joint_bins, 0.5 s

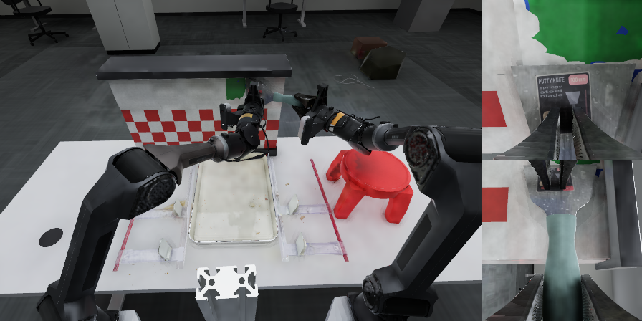R joints -6 104 -58 -54 -54 -52, 482 -203 279, 86 50 0, 0 0 100, 27. L joints -46 126 -101 -57 -38 -44, 524 -87 273, 97 -26 -1, 1 0 100, 9. Camera -121 -4 637, 72 -4 -70, -5 -100 -1

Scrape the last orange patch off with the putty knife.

147 128 127 146 141 117 0 139 115 153 152 128 103 23
